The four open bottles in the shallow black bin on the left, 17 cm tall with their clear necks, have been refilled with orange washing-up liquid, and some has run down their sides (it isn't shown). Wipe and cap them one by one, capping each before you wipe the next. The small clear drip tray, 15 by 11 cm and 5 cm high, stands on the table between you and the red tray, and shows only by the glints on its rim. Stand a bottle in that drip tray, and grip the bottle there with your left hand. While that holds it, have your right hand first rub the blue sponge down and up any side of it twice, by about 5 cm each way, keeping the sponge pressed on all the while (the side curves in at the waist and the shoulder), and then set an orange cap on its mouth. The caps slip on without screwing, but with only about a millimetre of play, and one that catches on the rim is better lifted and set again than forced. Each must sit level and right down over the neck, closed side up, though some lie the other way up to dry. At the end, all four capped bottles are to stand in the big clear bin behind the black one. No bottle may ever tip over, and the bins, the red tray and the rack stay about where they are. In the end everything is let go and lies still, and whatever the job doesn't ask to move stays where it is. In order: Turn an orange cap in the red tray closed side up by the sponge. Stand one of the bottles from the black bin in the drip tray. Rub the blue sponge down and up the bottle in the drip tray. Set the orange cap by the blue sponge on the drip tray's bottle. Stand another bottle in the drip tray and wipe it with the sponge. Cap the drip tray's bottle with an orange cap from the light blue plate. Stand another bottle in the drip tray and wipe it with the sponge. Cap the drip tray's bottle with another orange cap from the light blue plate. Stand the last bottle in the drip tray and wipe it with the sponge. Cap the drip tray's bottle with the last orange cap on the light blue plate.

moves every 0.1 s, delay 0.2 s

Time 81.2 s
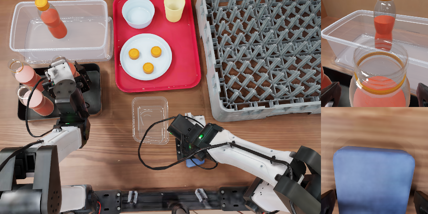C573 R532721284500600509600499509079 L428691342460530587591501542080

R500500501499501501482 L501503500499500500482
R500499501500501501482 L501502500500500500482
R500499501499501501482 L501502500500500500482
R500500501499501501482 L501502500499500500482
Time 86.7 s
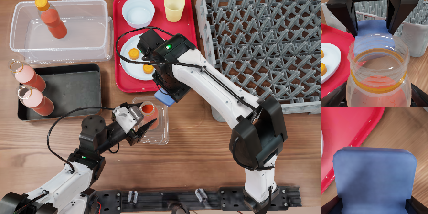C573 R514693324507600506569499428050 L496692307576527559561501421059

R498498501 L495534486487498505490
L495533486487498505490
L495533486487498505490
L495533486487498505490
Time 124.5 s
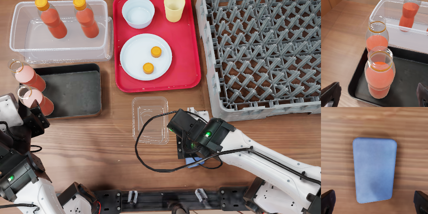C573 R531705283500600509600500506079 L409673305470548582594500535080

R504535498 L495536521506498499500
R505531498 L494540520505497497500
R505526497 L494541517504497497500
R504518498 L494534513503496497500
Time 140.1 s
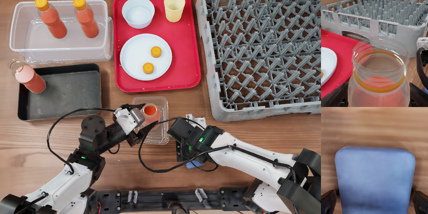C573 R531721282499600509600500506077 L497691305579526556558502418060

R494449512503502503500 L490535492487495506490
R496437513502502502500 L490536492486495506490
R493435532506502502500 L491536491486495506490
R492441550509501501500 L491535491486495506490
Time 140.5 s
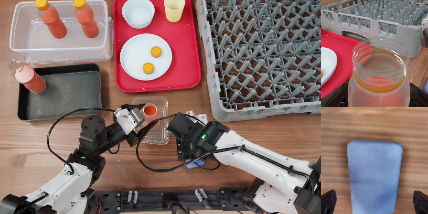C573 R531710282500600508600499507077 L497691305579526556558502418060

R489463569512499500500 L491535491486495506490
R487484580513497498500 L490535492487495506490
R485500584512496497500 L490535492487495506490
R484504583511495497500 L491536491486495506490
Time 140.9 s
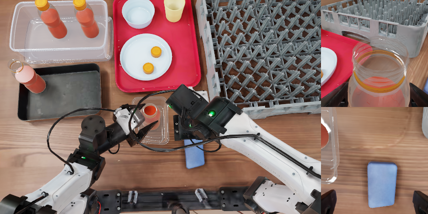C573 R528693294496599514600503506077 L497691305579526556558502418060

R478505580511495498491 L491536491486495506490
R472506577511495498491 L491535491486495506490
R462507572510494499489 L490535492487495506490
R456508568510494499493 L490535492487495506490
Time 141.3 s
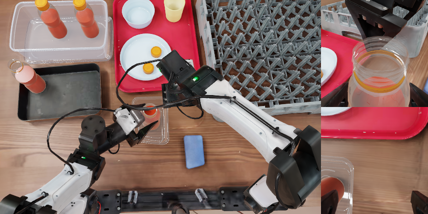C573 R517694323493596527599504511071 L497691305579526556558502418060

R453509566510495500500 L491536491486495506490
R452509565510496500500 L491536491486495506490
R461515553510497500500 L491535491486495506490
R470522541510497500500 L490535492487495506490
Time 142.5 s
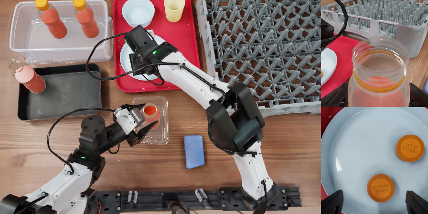C573 R492706355484589544597506523063 L497691305579526556558502418060

R505513502499502496500 L491536491486495506490
R505513502499502496500 L490535492486495506490
R504513502499502496500 L490535492487495506490
R504513502499502496500 L491535491487495506490
R503511502499501497500 L491536491486495506490
R503507502 L491536491486495506490
R502506502 L490535492486495506490
R502506502 L490536492487495506490
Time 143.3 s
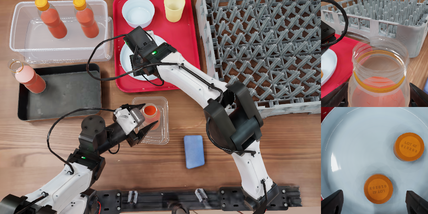C573 R492708355486589543597504523063 L497691305579526556558502418060

R502506501 L491535491487495506490
R502506501 L491536491486495506490
R502506502 L491536491486495506490
R502506501 L490535492486495506490
R502506502 L490536492487495506490
R502506502 L491535491487495506490
R502506502 L491536491486495506490
R502506502 L491536491486495506490
R502506501 L490536492486495506490
R502504502 L490536492486495506490
R501501502 L491535491487495506490
L491535491486495506490
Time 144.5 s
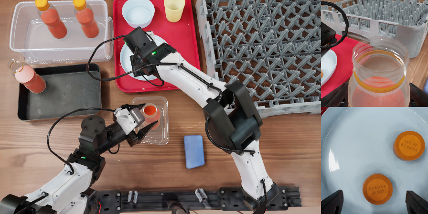C573 R492709355487589543597504523063 L497691305579526556558502418060

R500500502 L491536491486495506490
R501505502 L490535492486495506490
R501509502499501499500 L490535492487495506490
R501516501 L491535491487495506490
R500521501498501498500 L491535491486495506490
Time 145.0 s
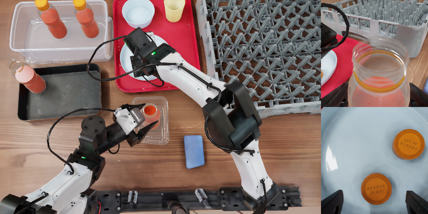C573 R493710355487590542597503523063 L497691305579526556558502418060

R501520501498501498500 L491536491486495506490
R501519501498501498500 L490535492487495506490
R500513502 L490535492487495506490
R499508502 L491536491486495506490
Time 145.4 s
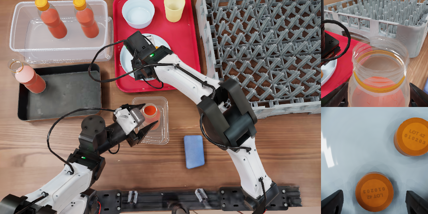C573 R493716354490591539597501523063 L497691305579526556558502418060

R499503503 L491536491486495506490
R500502502 L491536491486495506490
R500502501 L490535492487495506490
R500502501 L490536492487495506490
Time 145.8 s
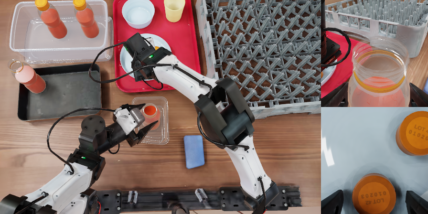C573 R493719354491592539597500523063 L497691305579526556558502418060

R500502501 L491536491486495506490
R500502501 L491536491486495506490
R500502501 L491536491486495506490
R500502501 L490535492486495506490
R501503500 L490535492487495506490
R501503500 L491535491487495506490
R501502499 L491536491486495506490
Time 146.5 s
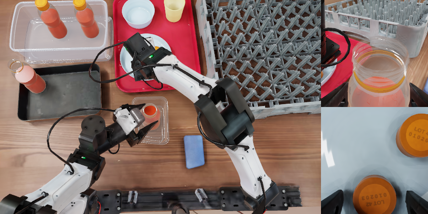C573 R493718355490591540597500522063 L497691305579526556558502418060

R501502499 L491536491486495506490
R501502499 L490536492486495506490
R501502499 L490536492487495506490
R501502499 L491535491487495506490
R501502499 L491536491486495506490
R501502499 L491536491486495506490
R501502499 L490535492486495506490
R501502499 L490535492487495506490
R501502499 L491535491487495506490
R501502499 L491535491486495506490
R501502499 L491536491486495506490
R501502499 L490535492487495506490
R501502499 L490535492487495506490
R501502499 L491536491486495506490
R501502499499500499495 L491536491486495506490
R501502499499500499495 L491536491486495506490
R501501499499500500492 L490535492486495506490
R500500500499500500492 L490536492487495506490
R500500499499500500492 L491535491487495506490
R500500500499500500492 L491536491486495506490
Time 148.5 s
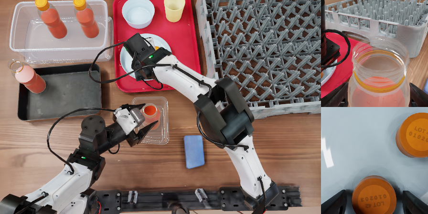C573 R493719355491591540598500522054 L497691305579526556558502418060

R500500500499500500492 L491535491486495506490
R500500499499500500492 L490535492486495506490
R501500499499499500492 L490535492487495506490
R501500500499499500492 L491535491487495506490
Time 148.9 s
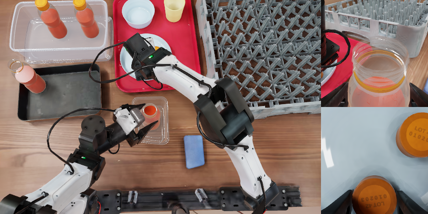C573 R493719355491591540598500522042 L497691305579526556558502418060

R501500499499499500492 L491536491486495506490
R501500499499500500495 L491536491486495506490
R501500499499500500495 L490535492486495506490
R501494499500499500506 L490535492487495506490
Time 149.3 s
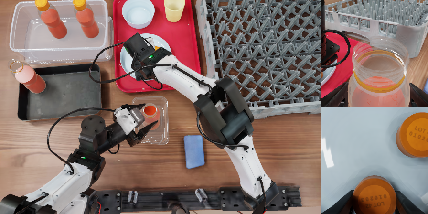C573 R493719355491591540598500522038 L497691305579526556558502418060

R501487500501499501500 L491535491487495506490
R500473503504500502500 L491536491486495506490
R498458506507500503500 L491535491486495506490
R500442500508500505500 L490535492486495506490
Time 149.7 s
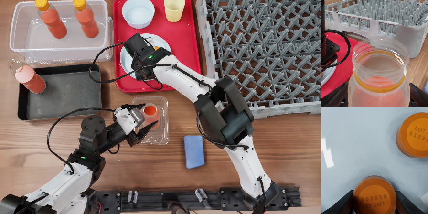C573 R493719355491591540598500522038 L497691305579526556558502418060

R501427494510500507500 L490535492487495506490
R502425489510488511500 L491535491487495506490
R503434487509477514500 L491536491486495506490
R504449479507466513500 L491536491486495506490
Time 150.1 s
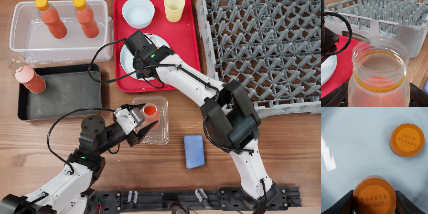C573 R494709354488589544598502522038 L497691305579526556558502418060

R507459473505460511500 L490536492486495506490
R508462468506457511500 L490535492487495506490
R504459466507455512500 L491535491486495506490
R502458462508454513500 L491536491486495506490
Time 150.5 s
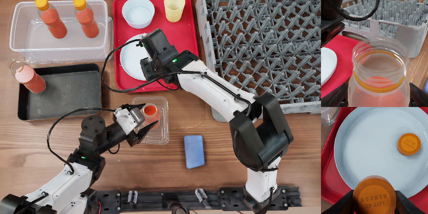C573 R497698347467584543587510548038 L497691305579526556558502418060

R502458461508453514500 L491535491487495506490
R500451463510453515500 L490535492487495506490
R499444466513453517500 L490535492486495506490
R499446466513453518500 L490536491486495506490
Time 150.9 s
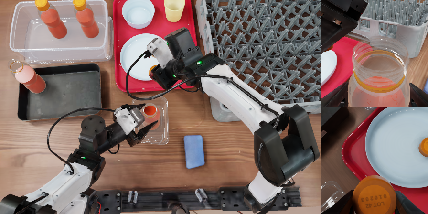C573 R500691338446580526561515578038 L497691305579526556558502418060

R499448466513453519500 L491535491487496506490
R499447468515453520500 L491535491486496506490
R499446470516454522500 L491536491486495506490
R500451471517455523500 L491535491487495506490
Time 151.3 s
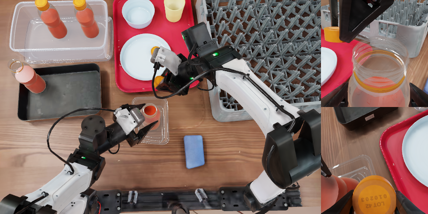C573 R503684326433574500522520595038 L497691305579526556558502418060

R501457473516456523500 L491535491486495506490
R495471474517459519500 L491536491486495506490
R487482477519463516500 L490535492487495506490
R481495481516475511500 L490535492487495506490
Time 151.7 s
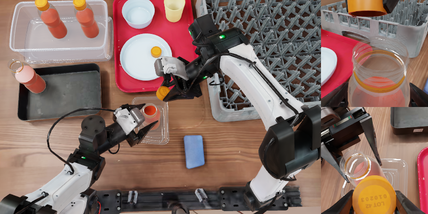C573 R505676315431567474483520597038 L497691305579526556558502418060

R477503484511486507500 L491535491486495506490
R483502489506494504500 L491536491486496506490
R492500490 L491535491486495506490
R497493495 L491535491486495506490
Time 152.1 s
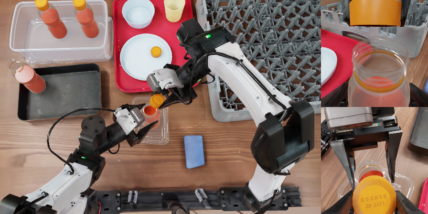C573 R501676309434565463455504589038 L497691305579526556558502418060

R498490496 L491535491487495506490
R498489496501500503500 L490535492487495506490
R498489496501500503500 L490535492486495506490
R498489496501500503500 L491535491486495506490
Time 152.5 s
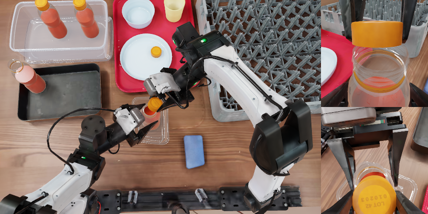C573 R499679307436567462453504588038 L497691305579526556558502418060

R498489496501500503500 L491535491487495506490
R498489496501500503500 L491535491487495506490
R498489496501499503500 L490536491486495506490
R498489496501499503500 L490536492487495506490
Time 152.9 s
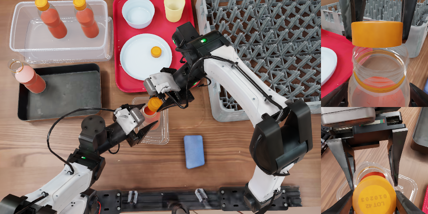C573 R499679308436567463454505588038 L497691305579526556558502418060

R498489496502499503500 L491535491487495506490
R498489496502499503500 L491536491486496506490
R498489496502499503500 L491536491487495506490
R498489496501499503500 L491535491487496506490
R498489496501499503500 L491536491487496506490
R498489496502499503500 L491535491487496506490
R498489496502499503500 L491536491486496506490
R498489496501499503500 L491536491486496506490
R498489496501499503500 L491535491487496506490
R498489496501499503500 L491535491487496506490
R498489496502499503500 L491535491487496506490
R498489496502499503500 L491535491487496506490
R499489496501500503500 L491535491487496506490
R500490498501500503500 L491535491486496506490
R500490498501500503500 L491536491486496506490
R500490498501500503500 L491535491487496506490
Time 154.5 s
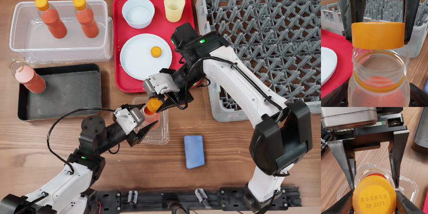C573 R499679307436567462453505588038 L497691305579526556558502418060

R500490498501500503500 L491535491487496506490
R498487495502499504500 L491535491487496506490
R495485492503498504500 L491535491487496506490
R494493493500498503500 L491535491487496506490
R495502495497498501500 L491535491487496506490
R498505495495499500500 L491535491487496506490
R500506493494499499500 L491536491486496506490
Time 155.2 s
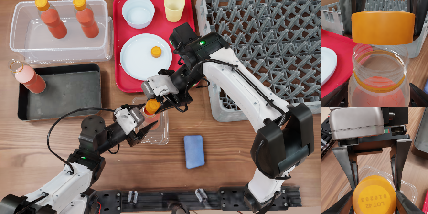C573 R498677305436567462451502587038 L497691305579526556558502418060

R499505492493499499500 L491536491487496506490
R499505491493499498500 L491535491487496506490
R494506494496498500500 L491536491486496506490
R490506496499497502500 L491535491487496506490
R487506495500496502500 L491535491487496506490
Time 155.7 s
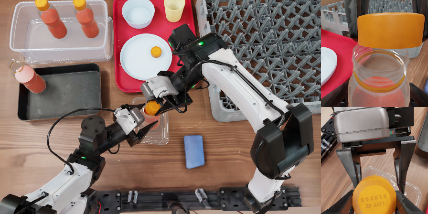C573 R498677304437567461451504587038 L497691305579526556558502418060

R485506494500496503500 L491535491487496506490
R487501498506501494500 L491536491487496506490
R490496503512506486500 L491536491487496506490
R493497501512506480500 L492536491487496506490
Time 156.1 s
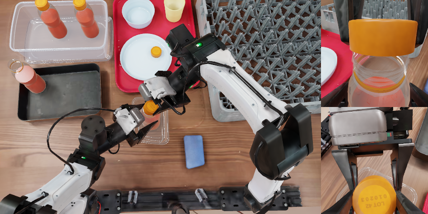C573 R496677305437568463450501586038 L497691305578526556558502419060

R495499500511504478500 L492535491487496506490
R496499501510503481500 L492536490487496506490
R496500504509503483500 L491535491487496506490
R498505504506502487500 L491536491487496506490
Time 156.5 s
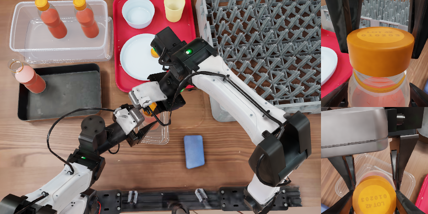C573 R496679305453585475452499588038 L497691305578526557558502419060

R500510503503502490500 L491535491487496506490
R502515503500502492500 L492536490487496506490
R504518504498502492500 L492535491487496506490
R504516503498501494500 L492536491487496506490
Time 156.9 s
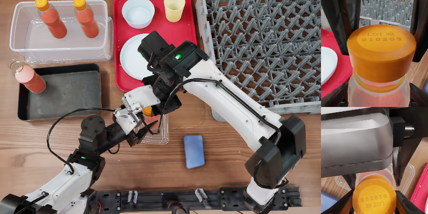C573 R496679304465592482453499588038 L497691305578526557558502419060

R503511502498501496500 L491536491487496506490
R503509502498501496500 L491536491487496507490
R503509502498501496500 L492535491487496507490
R502509502499501496500 L492535491487496506490
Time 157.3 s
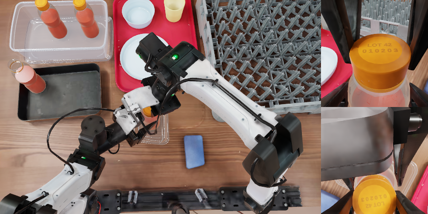C573 R496681305467593482453500588038 L497691305578526557558502419060

R502509502499501496500 L491535491487496506490
R503509502498501496500 L491535491487496507490
R502509502498501497500 L492535491487496507490
R502509502498501497500 L492535491487496506490
R503509502498501496500 L491535491487496506490
R503509502498501496500 L491535491487496507490
R502509502499501497500 L491535491487496506490
R502509502499501497500 L491535491487496506490
R503510501498501496500 L492535491487496506490
R504510501498501496500 L492535490487496506490
R504509501498501496500 L492535490487496507490
R503509501498501496500 L491535491487496506490
R503509501498501496500 L491535491487496506490
R503509502498501496500 L491535491487496506490
R503509502498501496500 L492535491487496506490
R502509502498501497500 L492535491487496506490
R502509502499501497500 L492535491487496506490
R503509502499501496500 L491535491487496506490
R504510501498501496500 L491536491487496507490
R503509501498501496500 L492535491487496506490
R497499499499500501500 L492535491487496506490
R491489497500498505500 L491535491487496506490
R492489497500498505522 L491535491487496506490
R493490498500498505522 L492535490487496506490
R494490499500499505512 L492535490487496506490
R495490500500499504500 L492535491487496506490
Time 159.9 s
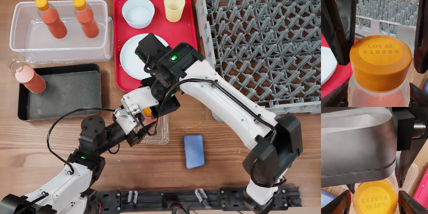C573 R495681304467593482453500588053 L497691305578526557558502419060

R495490500500499504500 L491535491487496506490
R495490500500499504500 L491536491487496507490
R506485507500500504500 L491535491487496506490
R516480513500500504500 L492535491487496506490
R527473518501499505500 L492535490487496506490
R534468524503500505500 L492535490487496506490
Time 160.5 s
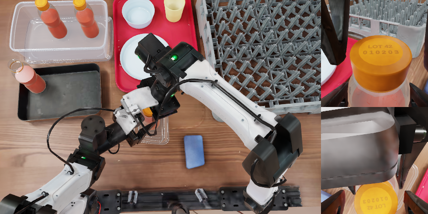C573 R496680304467593481452501588059 L497691305578526557558502419060

R534479514502510501520 L491535491487496506490
R531490504501520498520 L491536491487496506490
R525499487498528495510 L491535491487496506490
R520504481497534494500 L492536490487496506490
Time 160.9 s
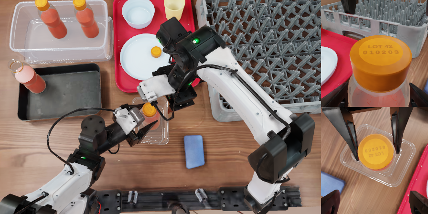C573 R507675309467593482457502590074 L497691305578526557558502419060

R519505480496538493500 L492535490487496506490
R519504479495541493500 L492536491487496507490
R519504480495542493500 L491535491487496506490
R519506481495543493500 L491535491487496506490
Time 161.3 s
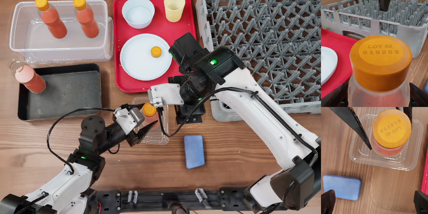C573 R513677303468594491487505599079 L497691305578526557558502419060

R520506482495544494500 L497496505498500502490
R520506483496544494500 L503457518510503498490
R521506482496544493500 L503447519509500498490
R521507482496544492500 L504436519509496496490
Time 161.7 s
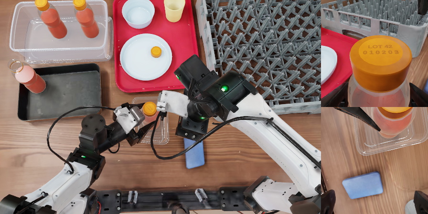C573 R519679295473596499526508596079 L497691306578528556558500418060

R522508483496544492500 L499413513510489495490
R522508483496545492500 L493399507510482495490
R521510485497545492500 L474407523511478495490
R519512487498545493500 L456420545512475496490
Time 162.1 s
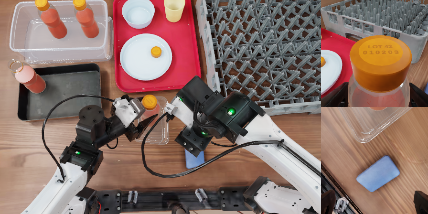C573 R525681287480598504562509578079 L497680307576531557561500420060

R515516493498545493500 L441445563508474497490
R511518497498545493500 L437459568506476498490
R508517501499541494500 L438462568506478499490
R506516503500537494500 L441458566508481499490
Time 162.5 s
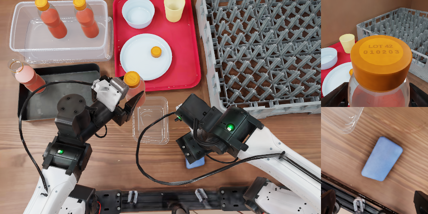C573 R529685282489599507588506547079 L483663319560527575578502437060

R505513504500528495500 L439456566508480499490
R504510505501522496500 L434457567507478498490
R503507505501514497500 L433458566507477498490
R503506504501508497500 L432458566507476499490
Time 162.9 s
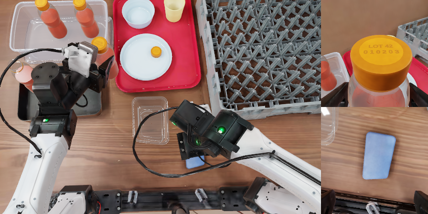C573 R531689282496600507599503516079 L463659341541528587590502457060

R503505503501504497500 L432459565507476499490
R502504503501503498500 L431460564506476499490
R502504503501502498500 L430465562507475499490
R502504503 L430470561508475499490
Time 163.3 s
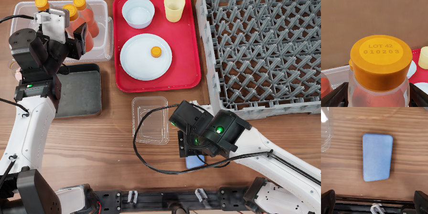C573 R531689282497600508600502508079 L443655362521528594597502478060

R502503503 L452506541506483499490
R502503503 L472538522503492499490
R502503504 L487557508500496499490
R502503504 L492570503498498499490
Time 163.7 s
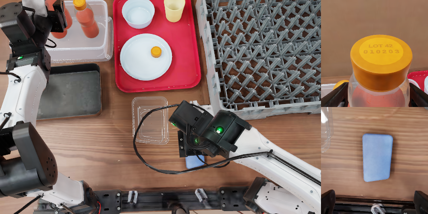C573 R531689282497600508600502507079 L427657379503524597600503496060

R502503503 L493561502
R502503503 L492548501
R502503503 L492527502
R502503503 L492514502503498500490
